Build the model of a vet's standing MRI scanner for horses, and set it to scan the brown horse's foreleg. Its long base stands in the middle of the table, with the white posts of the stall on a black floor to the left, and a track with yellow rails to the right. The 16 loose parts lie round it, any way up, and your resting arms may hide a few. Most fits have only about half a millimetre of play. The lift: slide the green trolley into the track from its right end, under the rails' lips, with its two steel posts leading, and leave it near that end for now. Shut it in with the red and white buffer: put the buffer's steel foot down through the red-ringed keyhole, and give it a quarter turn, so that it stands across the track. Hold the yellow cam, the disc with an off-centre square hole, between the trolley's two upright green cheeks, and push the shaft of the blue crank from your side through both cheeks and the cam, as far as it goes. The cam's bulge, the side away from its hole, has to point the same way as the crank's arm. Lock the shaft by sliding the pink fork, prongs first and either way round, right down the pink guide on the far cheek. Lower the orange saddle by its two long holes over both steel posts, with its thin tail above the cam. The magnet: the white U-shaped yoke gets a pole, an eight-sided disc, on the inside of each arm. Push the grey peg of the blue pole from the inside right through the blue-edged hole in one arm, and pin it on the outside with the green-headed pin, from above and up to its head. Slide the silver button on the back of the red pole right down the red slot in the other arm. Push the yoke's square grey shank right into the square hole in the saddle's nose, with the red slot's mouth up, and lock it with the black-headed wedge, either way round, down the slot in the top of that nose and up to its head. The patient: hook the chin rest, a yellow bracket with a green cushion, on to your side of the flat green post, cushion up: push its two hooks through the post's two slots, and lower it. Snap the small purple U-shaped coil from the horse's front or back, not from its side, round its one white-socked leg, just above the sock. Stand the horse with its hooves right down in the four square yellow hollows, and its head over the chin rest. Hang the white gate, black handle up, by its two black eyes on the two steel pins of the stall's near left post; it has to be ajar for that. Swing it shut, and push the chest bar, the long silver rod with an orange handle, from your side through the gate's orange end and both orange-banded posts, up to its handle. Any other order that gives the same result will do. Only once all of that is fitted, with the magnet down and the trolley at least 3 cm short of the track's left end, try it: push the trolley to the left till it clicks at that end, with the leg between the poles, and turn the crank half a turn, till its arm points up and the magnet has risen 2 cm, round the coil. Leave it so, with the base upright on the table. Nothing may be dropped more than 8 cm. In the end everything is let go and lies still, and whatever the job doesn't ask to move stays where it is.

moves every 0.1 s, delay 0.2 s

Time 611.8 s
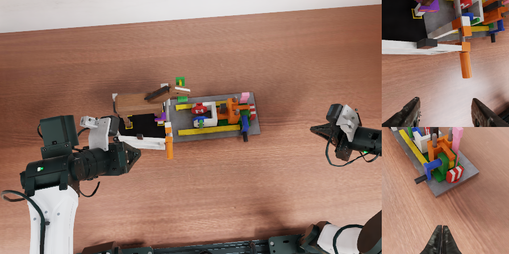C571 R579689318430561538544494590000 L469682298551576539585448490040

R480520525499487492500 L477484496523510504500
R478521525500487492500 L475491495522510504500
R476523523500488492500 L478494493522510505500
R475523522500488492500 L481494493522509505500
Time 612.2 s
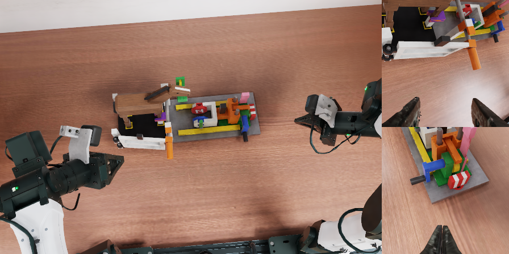C571 R571695326429566526528493596000 L460678294549572549587455479040

R473524522500487492500 L482493494523508506500
R472525521500488492500 L483491495523507507500
R471525519501488492500 L485490495523506507500
R473523516501490493500 L487490496522505507500
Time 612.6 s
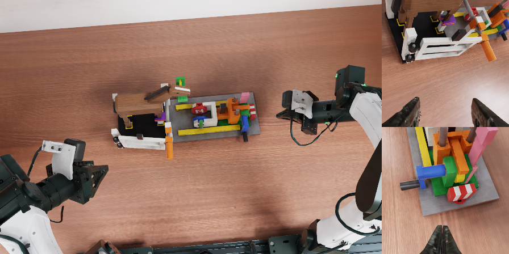C571 R562703332430570515512491599000 L451679290547566558588464470040

R481516513500493494500 L491490499519504506500
R485514511500495495500 L491489500518503507500
R486512511501495496500 L490488499518501507500
R485512510501495496500 L490489499517500506500
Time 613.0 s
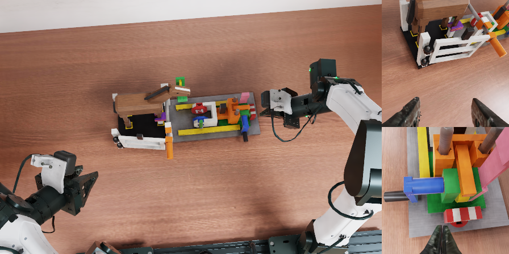C571 R553710335433574508500490599000 L446679287543560567590476464040

R487511508501496496500 L491489500516501506500
R492507508501497497500 L495490502513501504500
R496504506 L494490502512500504500
R498502506 L493491501512499504500
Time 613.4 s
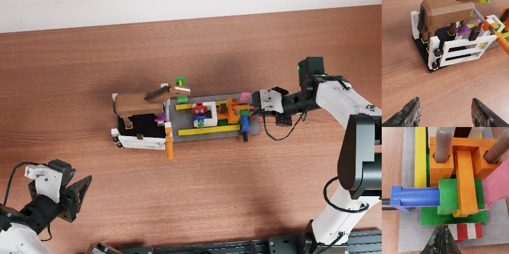C571 R549714336434575504494489599000 L443678285538555574592487462040

R498502504 L492490500512498504500
R498502504 L492490500512499505500
R498502504 L492489501512499505500
R498501503 L493490501512499505500
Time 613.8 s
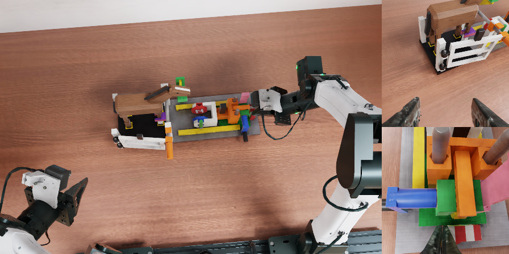C571 R549714337434575505494489599000 L441678284534553578593493464040

R499501502 L495491503510499502500
L497491504508499501500
L498491504506499500500
L498492504506499499500
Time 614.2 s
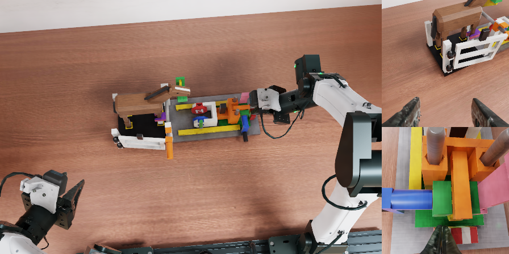C571 R548714338435576504493489599000 L439677283531550581593500464040

L498492504505499499500
L498492504505499499500
L498494503504499499500
L498495502503499499500
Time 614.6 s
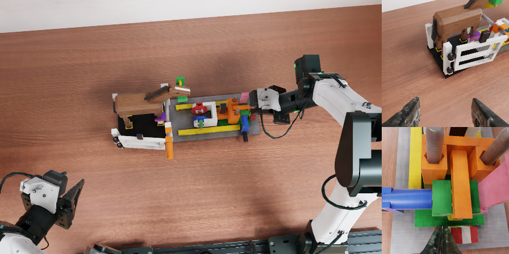C571 R548714338436576504493489599000 L439677283531548582593501464040

L498497502
L499499501
hold
hold
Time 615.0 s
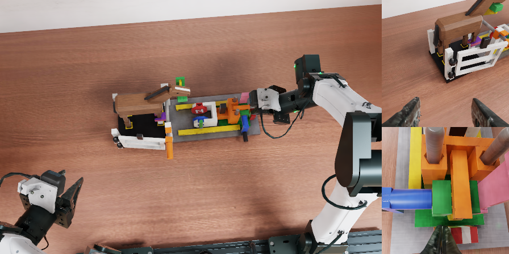C571 R548714338436576504493489599000 L439675284531545584594501465040

hold
R496500500
R492499500
R487500500
R485502499
R483504497
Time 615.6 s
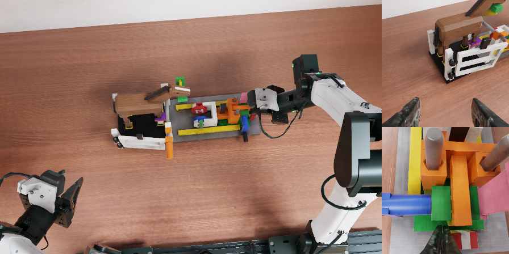C571 R547714338436576504493488599000 L439675284531545584594501465040

R478505494
R476507493
R476509493
R478510493
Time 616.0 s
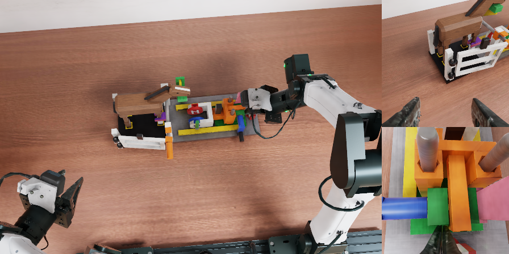C571 R541716338437577505493488599000 L439675284531545584594501465040

R479511493
R478512493
R478513492
R478513492
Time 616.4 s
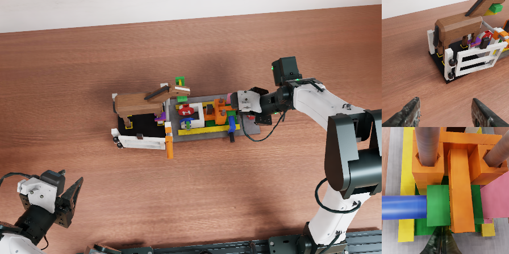C571 R536718338437577506493487599000 L439675284531545584594501465040

R479512492
R476509491498501502500
R474505490498500503500
R479503490498500503500
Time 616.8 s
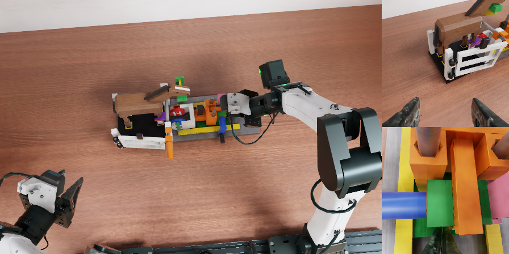C571 R529720337436577506493487599000 L439675284531545584594501465040

R487501491497499503500
R487501491497500503500
R483501491498499503500
R478501490498499503500
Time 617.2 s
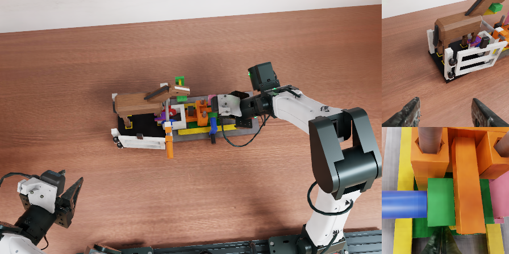C571 R523720337435576506493486599000 L439675284531545584594501465040

R479501490498499502500
R484502491497500502500
R485502492498499502500
R484502491498499502500
